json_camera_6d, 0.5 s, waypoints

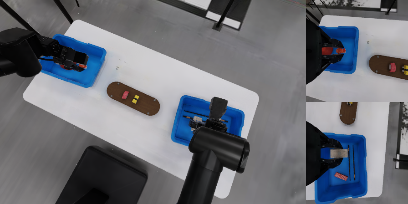R 204 102 708, 6 -3 100, 96 28 -5, 35. L -363 -186 782, 9 6 99, -28 96 -3, 22. Camera 820, -1 -24 -97
{"right": {"position": [0.204, 0.102, 0.708], "rotation": [0.282, -0.958, -0.049, 0.958, 0.284, -0.047], "gripper": 0.035}, "left": {"position": [-0.363, -0.186, 0.782], "rotation": [0.957, 0.272, -0.101, -0.277, 0.960, -0.035], "gripper": 0.022}}

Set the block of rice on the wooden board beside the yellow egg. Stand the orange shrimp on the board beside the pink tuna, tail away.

{"right": {"position": [0.099, 0.053, 0.704], "rotation": [0.348, -0.937, -0.015, 0.934, 0.348, -0.079], "gripper": 0.022}, "left": {"position": [-0.280, -0.152, 0.758], "rotation": [0.955, -0.284, -0.081, 0.285, 0.959, -0.007], "gripper": 0.009}}
